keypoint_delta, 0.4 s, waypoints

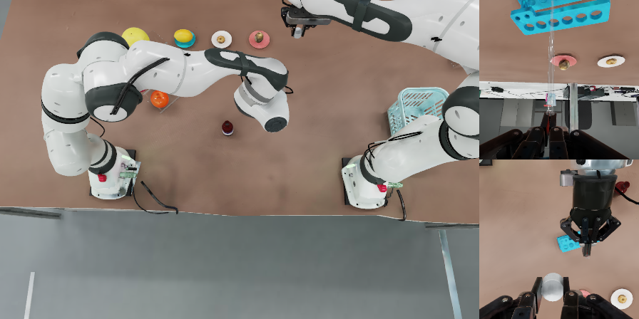R 188 782 646, -1 100 1, -100 -1 2, 28. L 112 949 636, 1 44 90, -100 3 -1, 4. Camera 1177, 0 96 26, 100 0 0

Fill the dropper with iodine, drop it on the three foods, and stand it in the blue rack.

R500500500473499500527499499 L501540489507428522497428522
